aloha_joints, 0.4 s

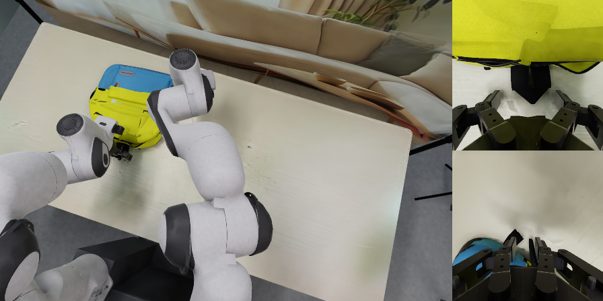R joints 4 53 25 -78 -22 131 50, 692 69 48, 5 7 -100, -88 -47 -7, 30. L joints -32 19 34 -148 -30 160 -14, 423 277 14, -2 1 -100, -4 -100 0, 81. Camera 324 -178 1003, 23 7 -97, 28 -96 0
[-0.565, 0.327, 0.593, -2.582, -0.522, 2.787, -0.250, 0.95, 0.068, 0.930, 0.432, -1.368, -0.389, 2.284, 0.868, 0.35]

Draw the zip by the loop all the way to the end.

[-0.559, 0.328, 0.588, -2.556, -0.534, 2.784, -0.252, 0.95, 0.068, 0.932, 0.444, -1.373, -0.381, 2.294, 0.867, 0.35]
